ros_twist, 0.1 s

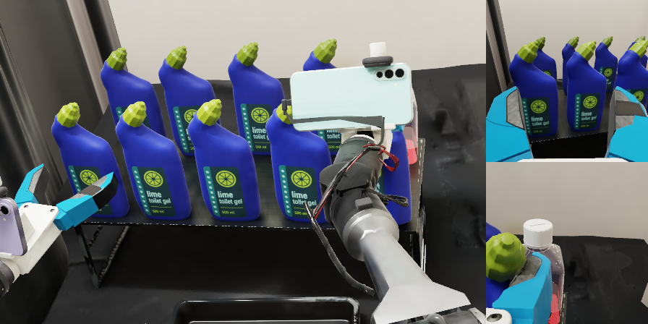R 635 -205 338, 97 -17 -16, -17 -98 2, 39. L 497 230 334, 97 -25 1, -25 -97 0, 110. Camera -268 -199 883, 80 19 -57, 12 -98 -16

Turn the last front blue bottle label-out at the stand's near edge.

right_twist: {linear: {x: -0.056, y: 0.064, z: 0.002}, angular: {x: 0.02, y: 0.05, z: 1.10}}
right_gripper: {position: 0.000}
left_twist: {linear: {x: 0.000, y: 0.000, z: 0.000}, angular: {x: 0.00, y: 0.00, z: 0.00}}
left_gripper: {position: 0.110}
